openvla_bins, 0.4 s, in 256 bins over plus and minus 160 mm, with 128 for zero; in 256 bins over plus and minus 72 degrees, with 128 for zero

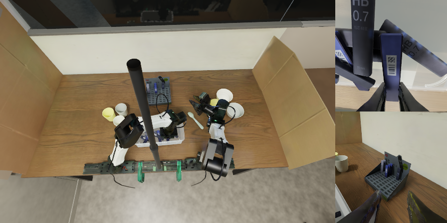R 148 -73 920, -73 -55 41, 66 -70 26, 33. L 1 169 1011, -7 56 82, 99 -5 11, 17. Camera 1007, 0 -48 -88

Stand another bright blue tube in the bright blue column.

128 128 128 128 128 128 91 137 90 102 129 175 154 35
